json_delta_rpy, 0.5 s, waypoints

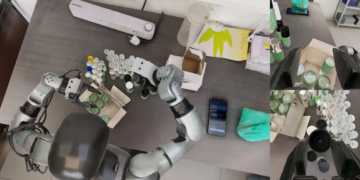R 307 -67 196, 7 57 -82, 98 -17 -4, 30. L 195 72 172, -11 -96 -27, -99 8 12, 46. Camera 81 -98 975, 22 5 -97, 23 -97 0

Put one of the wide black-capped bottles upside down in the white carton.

{"right": {"position": {"x": -1.6, "y": 13.7, "z": 50.5}, "rotation": {"roll": 36.7, "pitch": 3.4, "yaw": -4.0}, "grip": 0.13}, "left": {"position": {"x": 59.7, "y": 32.0, "z": 55.2}, "rotation": {"roll": -25.5, "pitch": 12.0, "yaw": 7.0}, "grip": 0.58}}
